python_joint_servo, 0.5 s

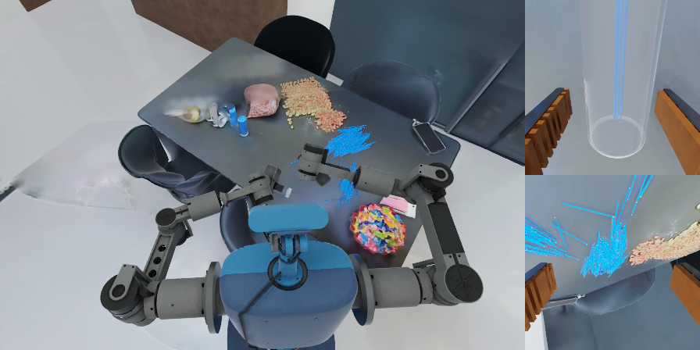R joints 24 92 -68 53 97 -58, 496 -179 161, 61 -33 -72, 72 62 33, 66. L joints -10 101 -60 -66 68 45, 472 1 33, 37 -23 -90, -79 44 -43, 48. Camera -113 48 1114, 51 0 -86, -4 -100 -2
right.servo_j([0.423, 1.608, -1.181, 0.925, 1.700, -1.007])
right.gripper.move(0.066)
left.servo_j([-0.173, 1.756, -1.053, -1.150, 1.187, 0.785])
left.gripper.move(0.048)

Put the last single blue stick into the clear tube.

right.gripper.move(0.068)
left.servo_j([-0.351, 1.670, -1.237, -1.286, 1.261, 0.714])
left.gripper.move(0.068)
